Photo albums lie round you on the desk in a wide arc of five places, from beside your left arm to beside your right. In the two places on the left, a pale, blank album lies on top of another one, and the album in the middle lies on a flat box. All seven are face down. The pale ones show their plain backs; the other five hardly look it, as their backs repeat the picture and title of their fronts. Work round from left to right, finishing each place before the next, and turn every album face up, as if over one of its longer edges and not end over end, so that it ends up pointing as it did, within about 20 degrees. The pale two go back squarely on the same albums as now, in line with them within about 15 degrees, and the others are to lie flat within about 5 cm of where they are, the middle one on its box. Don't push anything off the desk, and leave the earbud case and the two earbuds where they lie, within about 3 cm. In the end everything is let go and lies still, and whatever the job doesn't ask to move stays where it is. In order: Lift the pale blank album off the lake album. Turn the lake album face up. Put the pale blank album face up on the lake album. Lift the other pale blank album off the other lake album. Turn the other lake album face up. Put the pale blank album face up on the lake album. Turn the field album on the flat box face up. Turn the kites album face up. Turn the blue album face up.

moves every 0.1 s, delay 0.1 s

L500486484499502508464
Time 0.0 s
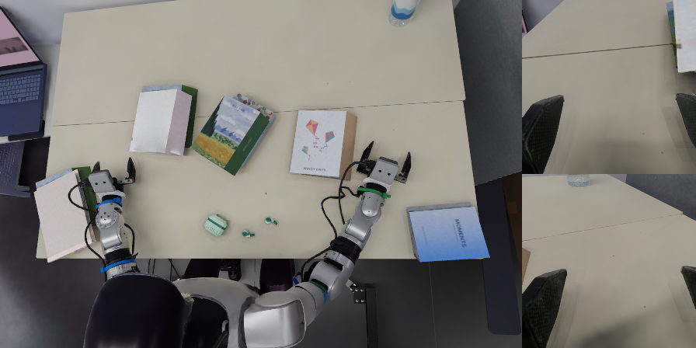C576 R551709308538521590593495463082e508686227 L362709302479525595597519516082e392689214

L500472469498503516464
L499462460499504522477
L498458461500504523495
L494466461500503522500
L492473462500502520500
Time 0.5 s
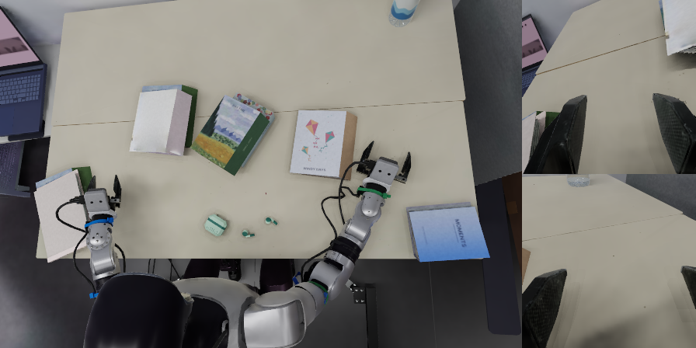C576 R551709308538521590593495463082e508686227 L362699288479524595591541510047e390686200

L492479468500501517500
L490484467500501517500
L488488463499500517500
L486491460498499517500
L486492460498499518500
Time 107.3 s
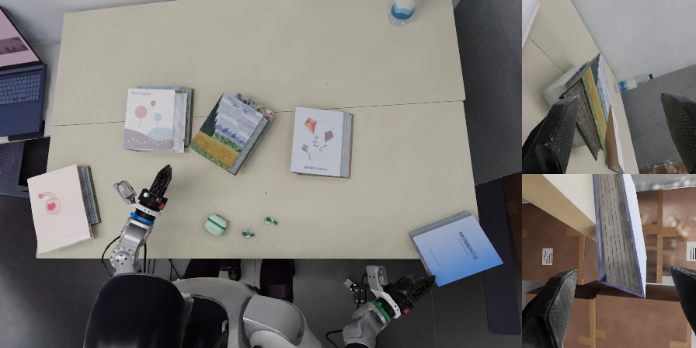C576 R567711231579522557523403506066e517661182 L415684292539503592537408487059e398691204

R499504490
R499504490
R500503492
R500502494
R500502497
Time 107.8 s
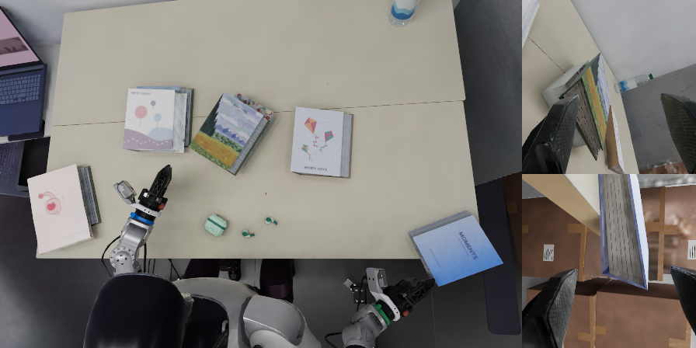C576 R567711229580523556523403507066e517661182 L415684292539503592537408487059e398691204

R500501498
hold
hold
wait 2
R505501506501502500500
R510503510500505500500
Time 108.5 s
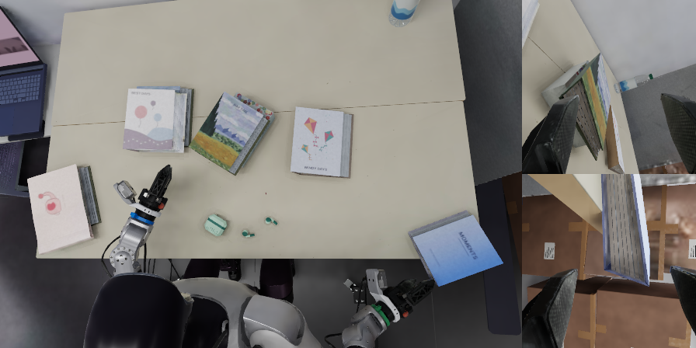C576 R567712229580524555524403508066e517661182 L415684292539503592537408487059e398691204

R517502512500505500500
R521499510499503499500
R523497511
R522497512
R516498508500500499460
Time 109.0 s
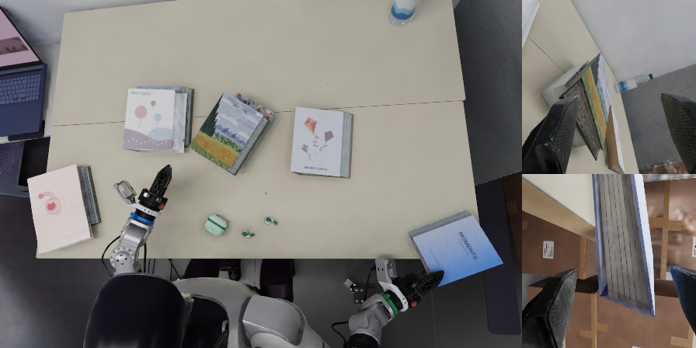C576 R573713234582525552525403507066e519664186 L415684292539503592537408487059e398691204

R509498504500500499460
R504498502501500500460
R502499502501500500460
R502499502501500500460
R501499502500500500460
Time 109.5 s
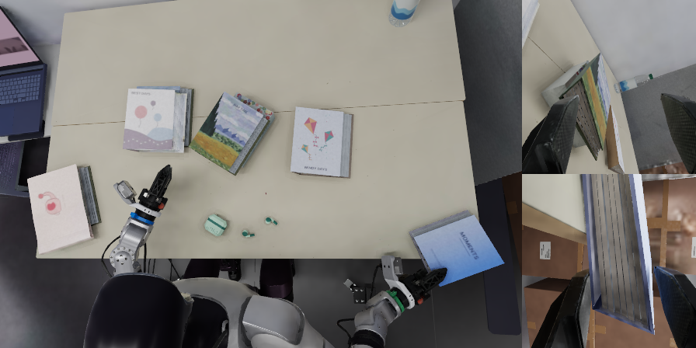C576 R576712235582524552524403507042e520664187 L415684292539503592537408487059e398691204

R501475505506501496490
R501450508513501491490
R501455507512501491460
R501471508509500493462
R501488506504500496462
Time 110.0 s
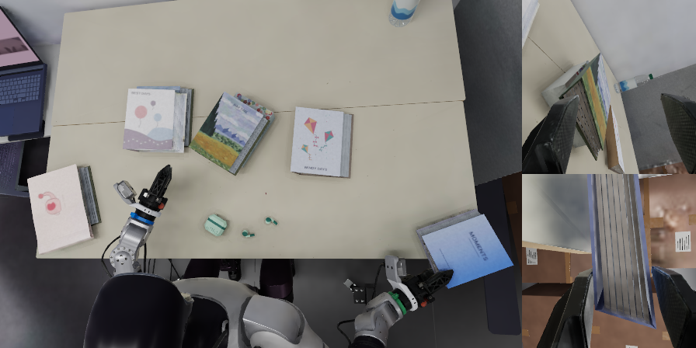C576 R576703236584516552520402498038e520660185 L415684292539503592537408487059e398691204

R501492503502500497462
R501493502502500497490
R501493503502500497490
R501494502502500498490
R501496502
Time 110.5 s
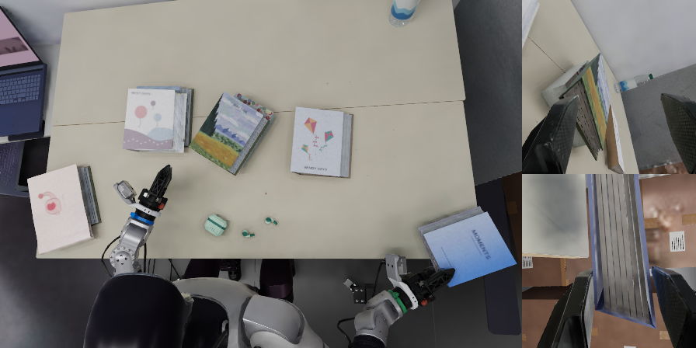C576 R576701236584513552518402496038e520660185 L415684292539503592537408487059e398691204

R500498501
hold
hold
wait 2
R498499507506502502490
R497499515512505504490
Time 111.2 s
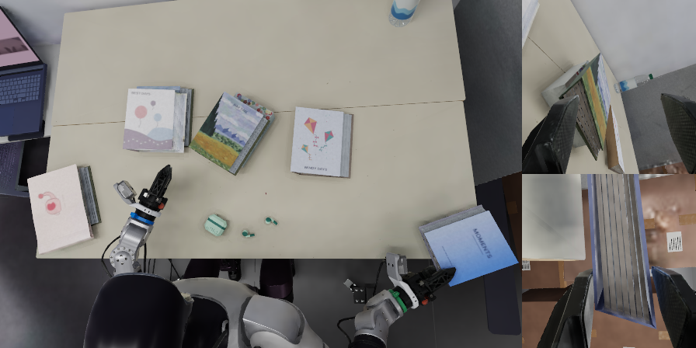C576 R576700237584511552517402494038e520661185 L415684292539503592537408487059e398691204

R496498520516507506490
R496497520517507507490
R496496520517507507490
R496496521518507507490
R496496522518507506490
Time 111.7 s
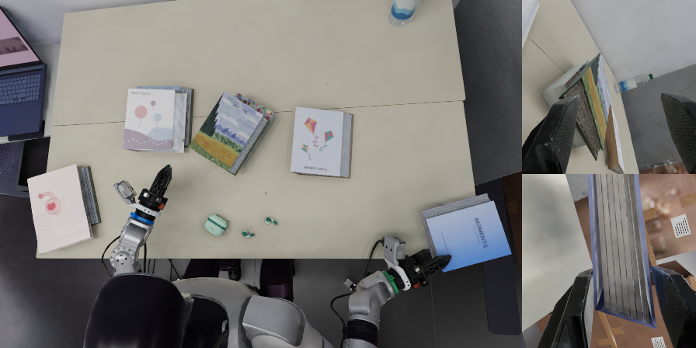C576 R574700244588509547524407473038e519667188 L415684292539503592537408487059e398691204

R495496521517507506490
R495496522517507506490
R495496522518507507490
R495496522518507507490
R495496522518507507490
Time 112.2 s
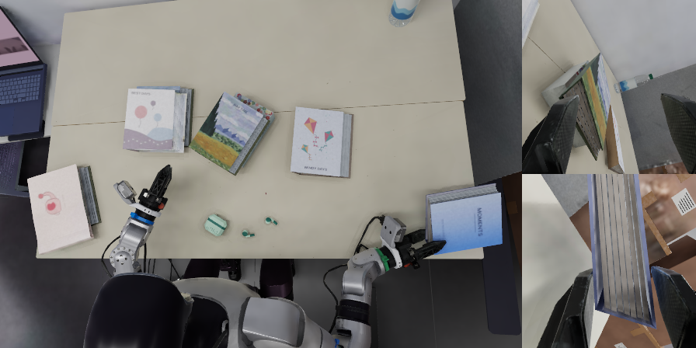C576 R572699254592507538528422445038e516676195 L415684292539503592537408487059e398691204

R497497515529505511490
R499498508541503514490
R500496505550502516490
R500493506553502516490
R500491507554501516490
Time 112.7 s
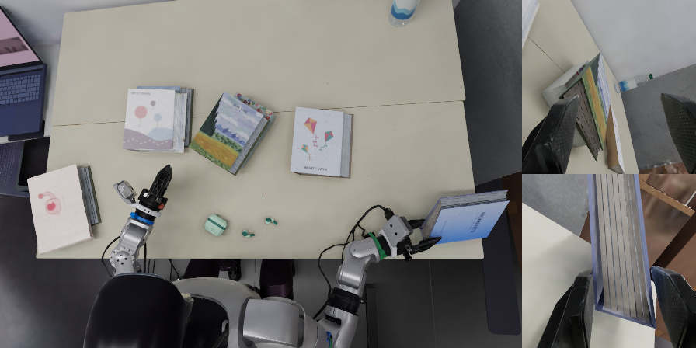C576 R571701256594509532533464413038e509684200 L415684292539503592537408487059e398691204

R500491506555501516490
R500491506555501516490
R499491506554501516490
R498495507553501517490
R498496506553501517490
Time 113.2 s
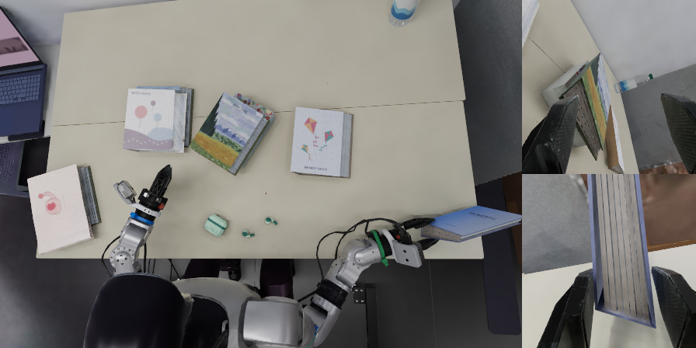C576 R572700256594508532525544414038e500690205 L415684292539503592537408487059e398691204

R496498510541504512490
R495499512529507508490
R494498516520508505490
R494499515517509504490
R493500516516509504490
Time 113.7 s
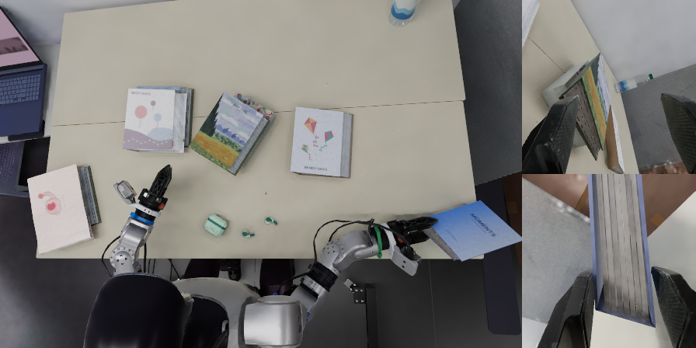C576 R571702258597511523504583445038e494692214 L415684292539503592537408487059e398691204

R492501517516510504490
R492502518516509504490
R492504518515509505490
R492506518515507506490
R493507517516507506490
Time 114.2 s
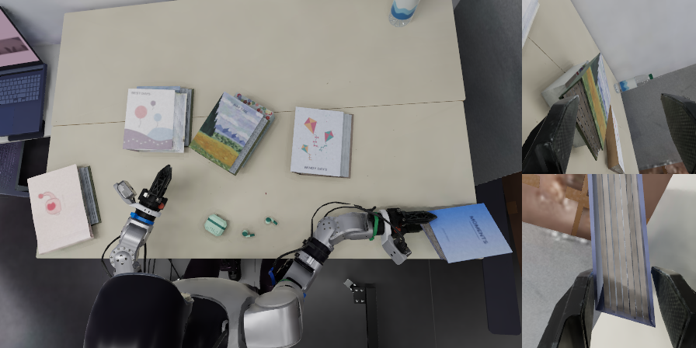C576 R570703261599514507489593466038e491692227 L415684292539503592537408487059e398691204

R493506515511502505490
R494507513509500505490
R494508514509498506490
R494510515512498507490
R493510516510497507490
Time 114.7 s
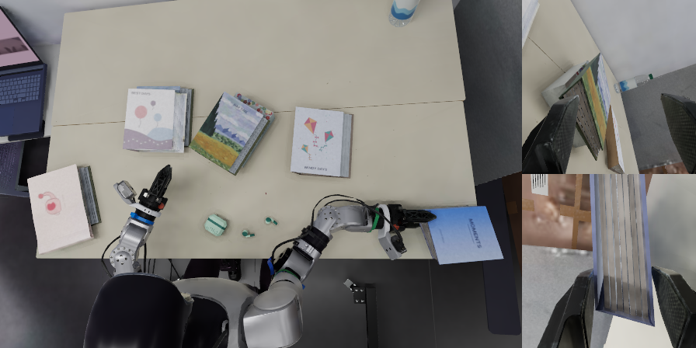C576 R570705262598518500482597482038e490690233 L415684292539503592537408487059e398691204

R493507516507496505525
R492504516504495503525
R493499516502495501522
R496490517502495497500
R496492517502495498500
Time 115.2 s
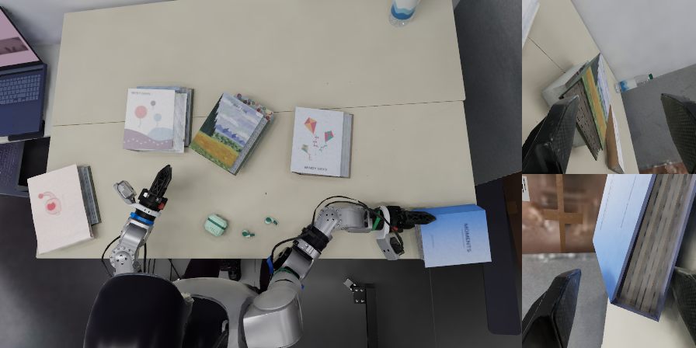C576 R569710261597526500474596488061e490690234 L415684292539503592537408487059e398691204

R496492515501496498500
R498493511501497498500
R499494505
R500496502
R500496501
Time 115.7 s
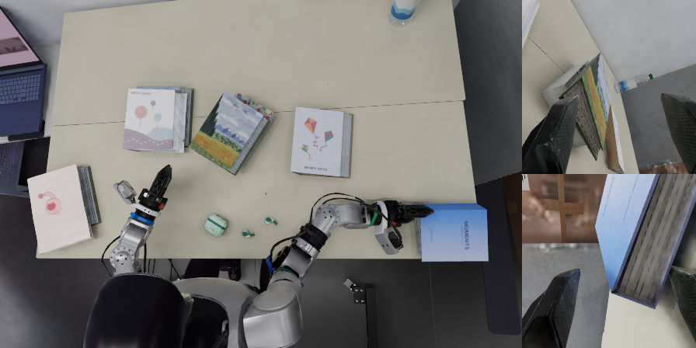C576 R568709265597526504475596488062e489690234 L415684292539503592537408487059e398691204

R501498500
hold
hold
R487500499498497503500
R473500499495493506500
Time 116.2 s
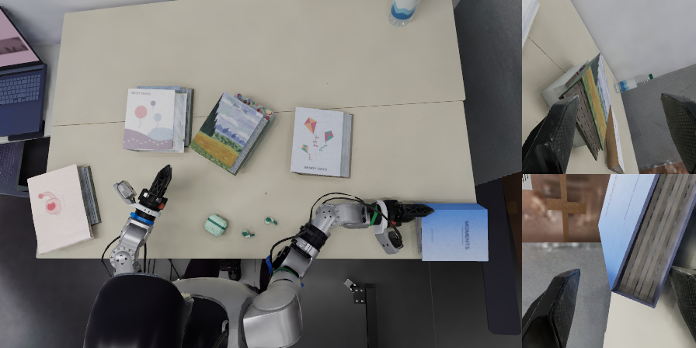C576 R567708265597525505476596487062e489690234 L415684292539503592537408487059e398691204

R472489503492489503500
R485487505495492500500e495505484 Le501500500
R495491504497496499500e503502491 Le501500500
R493492503495494499500
R493484503491491497500
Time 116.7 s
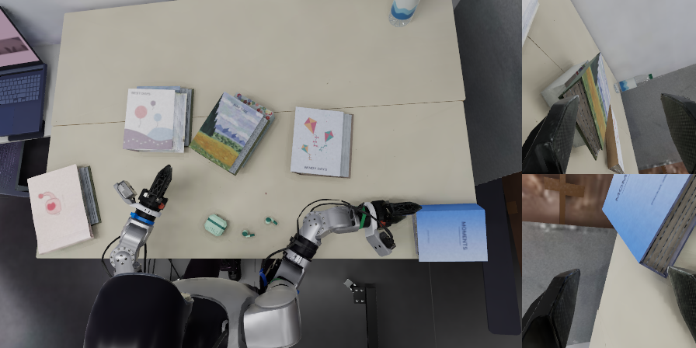C576 R560705266595527513476594478062e486692227 L415684292539503592537408487059e399692204

R494474506489487494500
R495470509488487493500
R496469509488487493500
R497481505492491496500
R499494501496496499500
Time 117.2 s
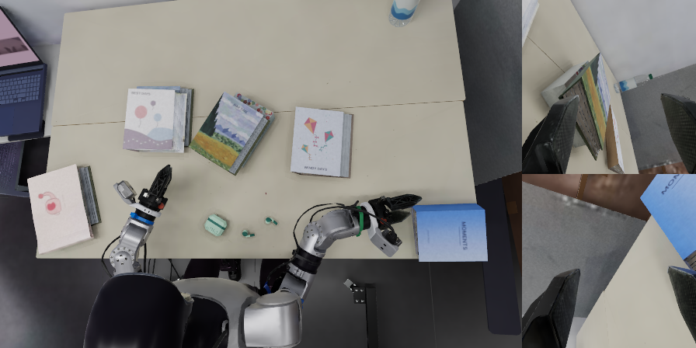C576 R558693269594520526491592461062e489693220 L415684292539503592537408487059e399692204

R500503498
R501504496
R501504496
R501504496
R501504497
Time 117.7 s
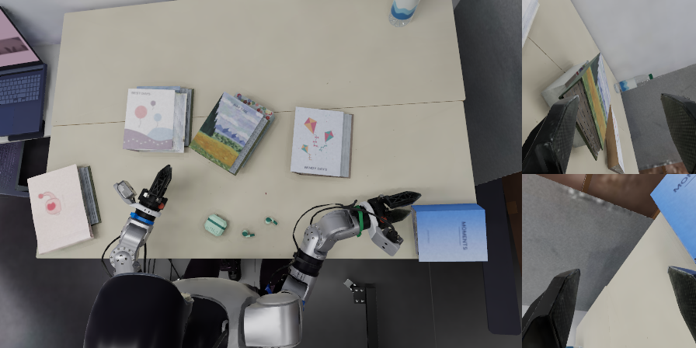C576 R558691270594520528493591459062e490693219 L415684292539503592537408487059e399692204

R501503498
R501502498
R501502499
hold
hold
hold
